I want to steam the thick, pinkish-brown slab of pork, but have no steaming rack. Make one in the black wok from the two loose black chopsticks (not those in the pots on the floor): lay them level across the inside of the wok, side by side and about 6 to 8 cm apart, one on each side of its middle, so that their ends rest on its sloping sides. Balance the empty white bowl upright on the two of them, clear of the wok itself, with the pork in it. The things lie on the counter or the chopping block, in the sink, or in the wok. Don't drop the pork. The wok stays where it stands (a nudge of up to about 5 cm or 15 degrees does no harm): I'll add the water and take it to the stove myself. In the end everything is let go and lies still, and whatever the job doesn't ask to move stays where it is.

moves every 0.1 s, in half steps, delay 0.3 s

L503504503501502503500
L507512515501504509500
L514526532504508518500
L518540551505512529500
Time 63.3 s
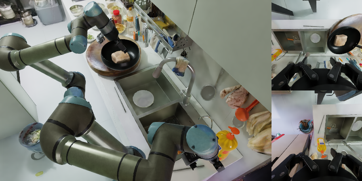C552 R572691311540589520459498591088 L481686469543588519459501591088

L524558565505518535500
L522572582499522540500
L519588593494524542500
L510598605489526545500
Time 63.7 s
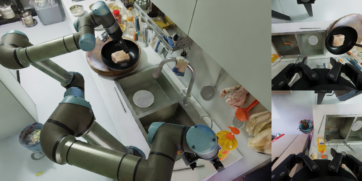C552 R572691311540589520459498591088 L483692475533593519465494593088

L500610610484528545500
L489616611479528542500
L480618607475526536500
L472616600471524530500
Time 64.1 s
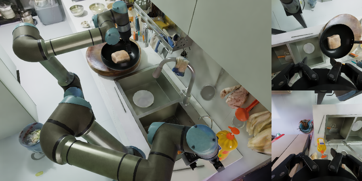C552 R572691311540589520459498591088 L486711495506599510485491598088

L466606588471520524500
L465594570474518519500
L470572551481512512500
L481546531487508506500
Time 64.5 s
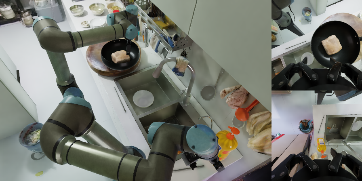C552 R572691311540589520459498591088 L482729511487599496500504600088

L491520514493502502500
L499504504
hold
hold
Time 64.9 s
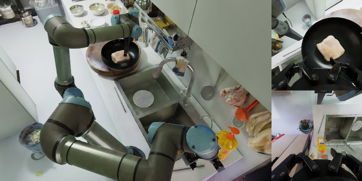C552 R572691311540589520459498591088 L478741520479597486506516599088

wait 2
R504500506498496499500
R514500520498486495500
R530502542495470490500
R543504570493454485500
R552510601489438482500
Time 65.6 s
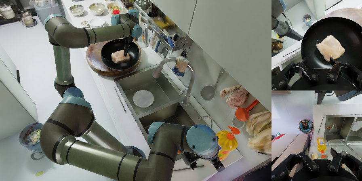C552 R573691312540589520457499590088 L478742520479597485506517598088

R554512633487426476500
R549518663487416470500
R535524694486408466500
R513530720488400462500
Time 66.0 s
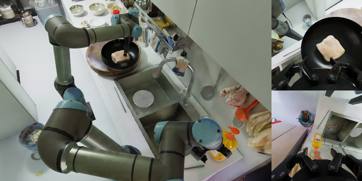C552 R580692325542586528433509574088 L478742520479597485506517598088

R483536746489396458500
R448542759492394455500
R410548767495394452500
R373552763498394451500
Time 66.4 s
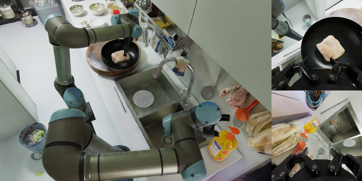C552 R586696361539580545408532523088 L478742520479597485506517598088

R337556751502396450500
R309558728506402451500
R292558699509408455500
R283556668511416457500
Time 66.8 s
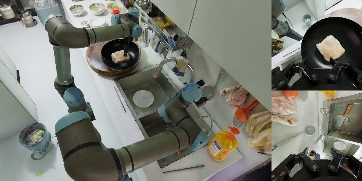C552 R565705415522570568433561458088 L478742520479597485506517598088

R286552636513426462500
R302544603514436467500
R332540571514448473500
R372530547509462480500
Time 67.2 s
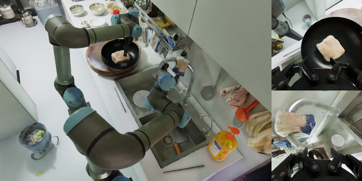C552 R531714445502563578477576439088 L478742520479597485506517598088

R421520526506478489500
R464508511501490496500
R492502504
hold
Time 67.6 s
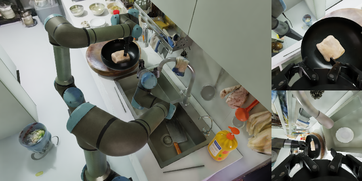C552 R501721458487558580510582443088 L478742520479597485506517598088

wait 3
R490504522501500496500
R463516572501500490500
R417532636504502482500
R366548678507502479500
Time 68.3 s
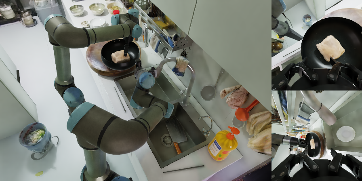C552 R500721459486558580511582443088 L478742520479597485506517598088

R332558681513504481500
R328558648513504486500
R370544595511504491500
R435522541506502496500
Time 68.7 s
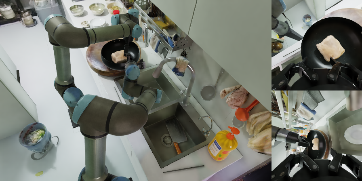C552 R479729487494555583520582447088 L478742520479597485506517598088

R484506509
hold
hold
hold
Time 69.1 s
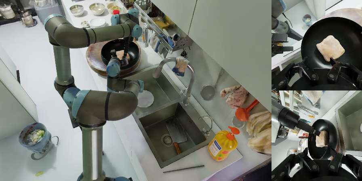C552 R463734499497551586523584451088 L478742520479597485506517598088

L498504499500500500460
L499508497500500500460
L498516495500500500460
L499520496500500500460
L500526494500500500460
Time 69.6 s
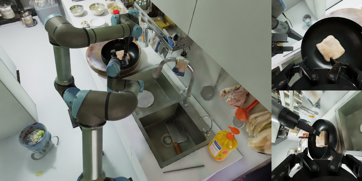C552 R463734499497551586523584451088 L478742520479597485506517598080

L500530494500500500460
L500522494500502500468
L501522496500502500483
L501526496500502500494
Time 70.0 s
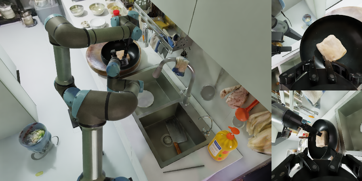C552 R463734499497551586523584451088 L477746519479597485506517598018

L499530496
L499528497
L501530498
L501530498
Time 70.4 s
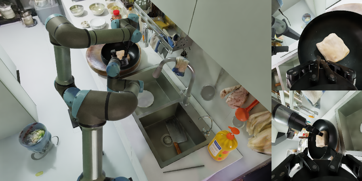C552 R463734499497551586523584451088 L477751519479597485507517598000

L501530498
L501530498
L503534499
L501526498
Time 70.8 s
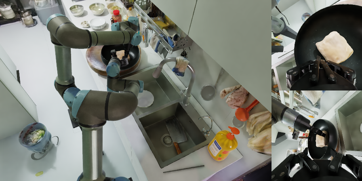C552 R463734499497551586523584451088 L477755519479597485507517598000

L500526500
L499528502
L499532504
L495522509
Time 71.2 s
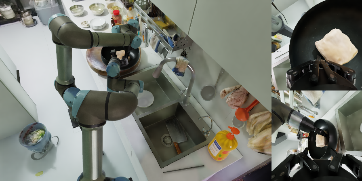C552 R463734499497551586523584451088 L477760519479597485507517598000

L491512514
L488504523
L488500530
L490500524
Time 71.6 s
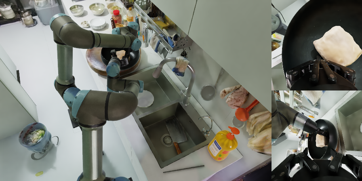C552 R463734499497551586523584451088 L476765520479597485507517598000

L488500521
L488500523
L487500525
L489500526
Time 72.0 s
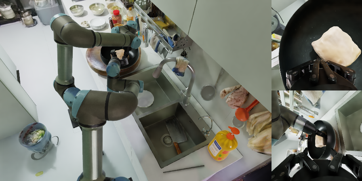C552 R463734499497551586523584451088 L475765524479597485507517598000

L486498527
L488496523
L489488519
L492482518
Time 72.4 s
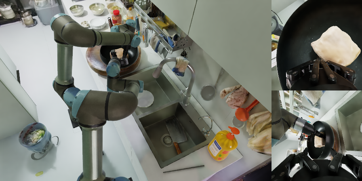C552 R463734499497551586523584451088 L473765528479597485507517598000

L492484516
L494482513
L494478511
L494474513
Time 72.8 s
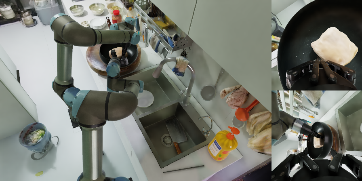C552 R463734499497551586523584451088 L471763532479597485507517598000

L494472511
L496470511
L497472509
L495472509
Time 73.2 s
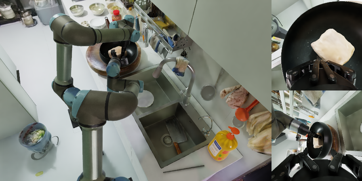C552 R463734499497551586523584451087 L470759534479597485507517598000

L494470511
L495474509
L497478509
L495480507
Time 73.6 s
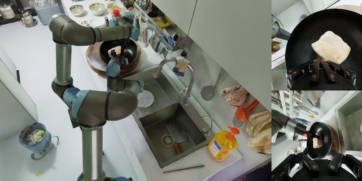C552 R463734499497551586523584451087 L469755535479597485507517598000

L497484508
L497492503
hold
hold
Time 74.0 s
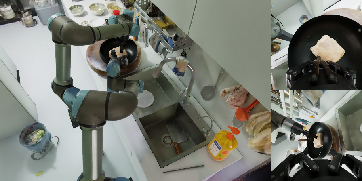C552 R463734499497551586523584451087 L468751537479597485507517598000

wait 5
L506502489497506501500
L512504479497512503500
L515504469494518504500
L510504476495514502500
L509512480494514504500
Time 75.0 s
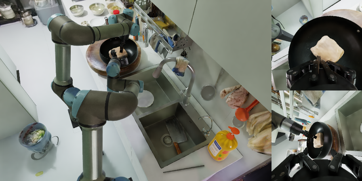C552 R463734499497551586523584451087 L469750536478596485509517598000

L510520482494516504500
L514528479494520506500
L510522484495514502500
L505524491495508502500
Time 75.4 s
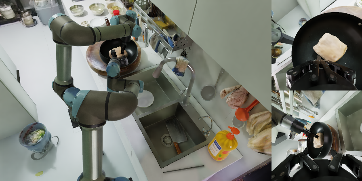C552 R463734499497551586523584451087 L471751532475596484517521596000

L501530496497506501500
L501536498497508501500
L501538498497508501500
L499536502
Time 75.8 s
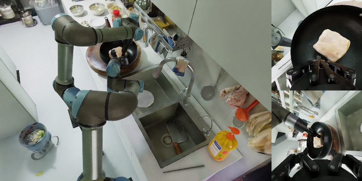C552 R463734499497551586523584451087 L472755530472595483525524594000

L497534503
L496530505
L497522503
L494514506
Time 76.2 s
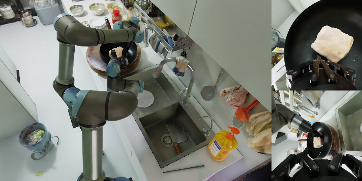C552 R463734499497551586523584451087 L472761530471594483528525593000

L490508509
L490502509
L495498509
L495490509
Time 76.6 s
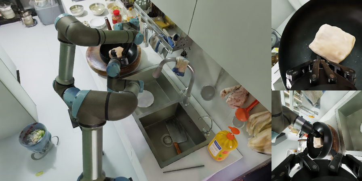C552 R463734499497551586523584451087 L471764531471594483528525593000

L492484510
L492480510
L492476512
L491476514
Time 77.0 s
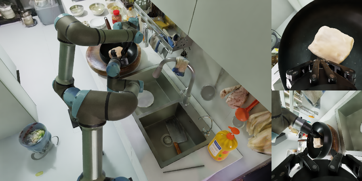C552 R463734499497551586523584451087 L470763533471594483528525592000

L489476513
L492486510
L496494505
hold
